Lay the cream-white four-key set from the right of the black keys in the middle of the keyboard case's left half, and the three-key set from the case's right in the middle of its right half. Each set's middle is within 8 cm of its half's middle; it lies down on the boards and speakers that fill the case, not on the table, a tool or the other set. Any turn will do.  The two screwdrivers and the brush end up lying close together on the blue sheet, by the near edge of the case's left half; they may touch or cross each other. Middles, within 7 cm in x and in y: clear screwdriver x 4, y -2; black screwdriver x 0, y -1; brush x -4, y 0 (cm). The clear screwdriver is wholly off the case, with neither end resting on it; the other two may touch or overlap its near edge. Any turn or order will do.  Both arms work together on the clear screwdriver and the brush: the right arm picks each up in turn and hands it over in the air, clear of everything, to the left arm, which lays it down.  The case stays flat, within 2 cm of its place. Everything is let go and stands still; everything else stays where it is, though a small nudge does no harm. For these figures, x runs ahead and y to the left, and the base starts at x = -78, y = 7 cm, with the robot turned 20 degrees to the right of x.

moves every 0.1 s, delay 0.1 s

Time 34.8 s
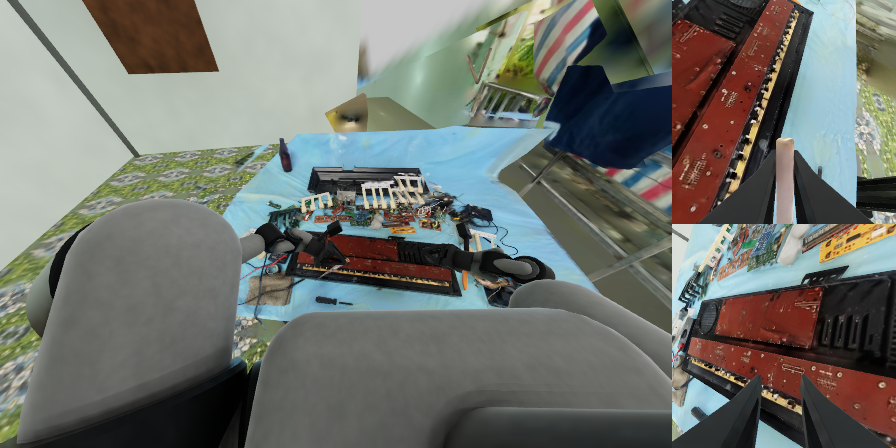C546 R581632342449558563579561509027e601596231 L511635332581557489509469405012e424567273

R532508498493508489500 L504512491508507512490
R525504500495507491500 L506508492506506508490
R525505500495507491500 L506507493506505508490
R533507499493508489500 L504513492508507512490
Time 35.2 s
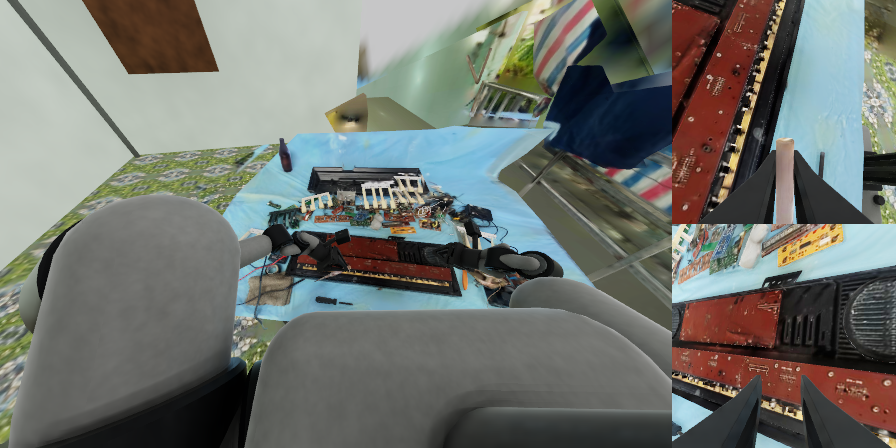C546 R590634341463569562587549497027e601596232 L511640330570570488506478403012e425566274

R527506499494506491500 L507508492506506508490
R527505500495507491500 L506507494506505508490
R533507499493508488500e489509513 L504511492508507512490
R526506499494506491500e486511512 L506507492506506508490
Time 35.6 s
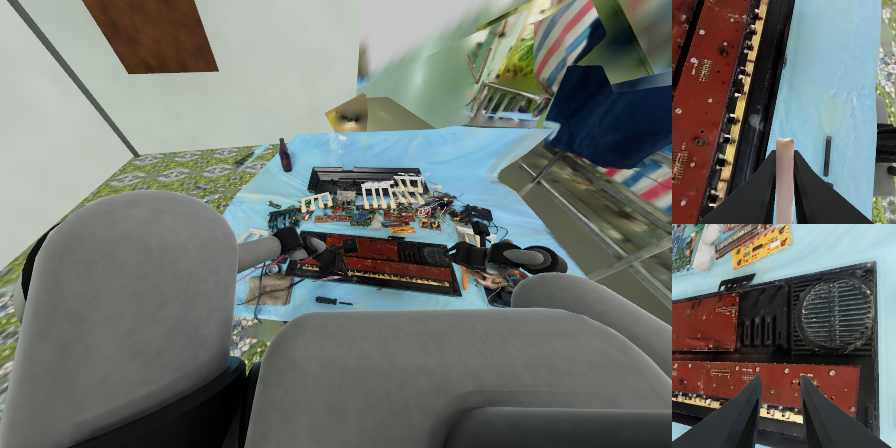C546 R602637340480579558593534485027e600597236 L512645325557581488499486401012e427565276

R526504500495507491500 L507506494506506508490
R534506499493509488500 L503512495509507512490
R527506499495507491500 L507508494506506507490
R525506500495507491500 L507508495506506507490
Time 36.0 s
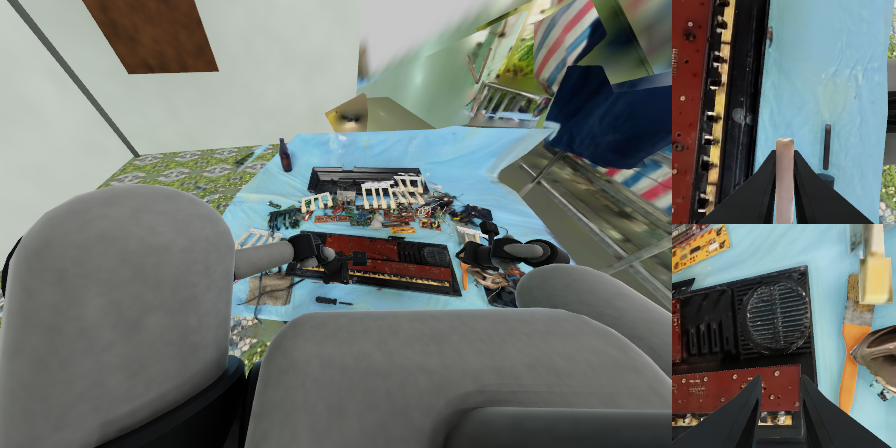C546 R613638341496584554594521474027e596600241 L515650321546588489492492401012e430566279

R532509498492508487500e481511520 L503512497509507512490
R521506500495506493500 L505509495506505508490
R512510502498504496500 L504511498503502503490
R513517499497504495500 L500516502503501502490
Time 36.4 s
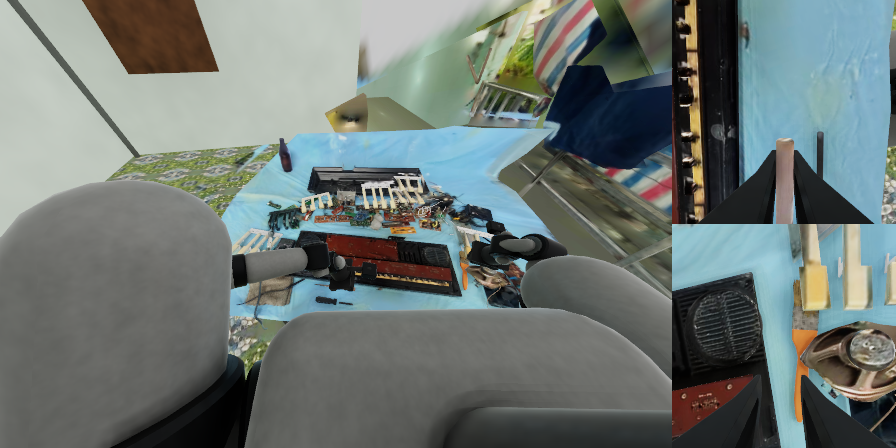C546 R623641341512587547593506465027e592602246 L516653320536593494486499401012e433568281

R515517498496504494500e491504508 L499518498
R511514498497503496500e489505506 L504515494
R500513502 L505511496
R499513500 L503510499
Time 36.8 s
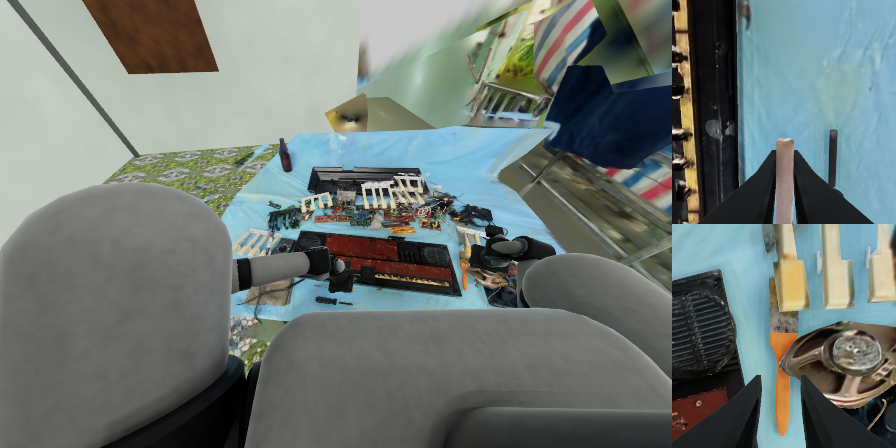C546 R627647340519588543592499461027e590603248 L515659320534594495486499401012e434570281

R501511499 L502509499
R502510499e491504501 L503507499
R501511498e489506502 L502507499
R498510499 L502507500
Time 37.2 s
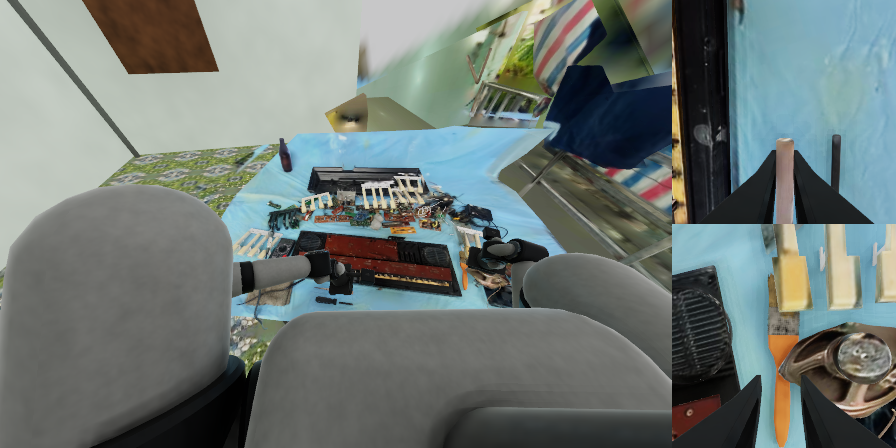C546 R627651340519588543592499461027e588604248 L515662319534594494486499401012e435571281

R500509499 L502507500
R502507498 L503504500
R500504499 L502501500
R500502500 L502500501
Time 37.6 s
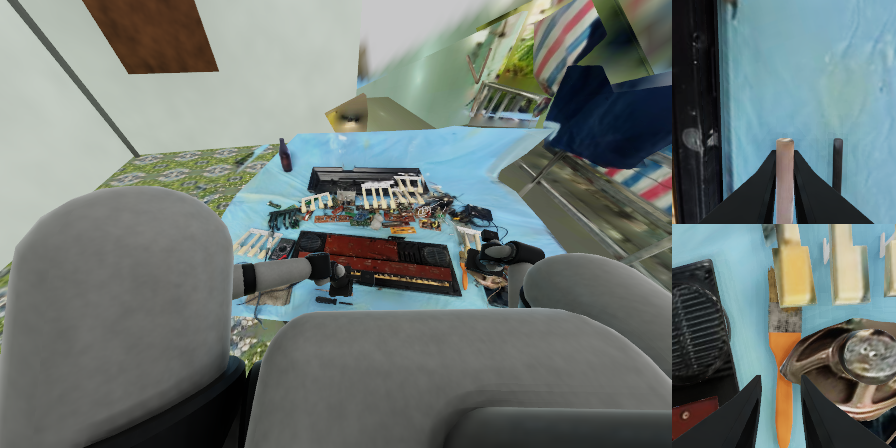C546 R627652340519588543592500460027e587604249 L515664319534594494486499401012e436572280

R501503499 L502500501
R501503499 L502500500
R501503499
R500502499
hold
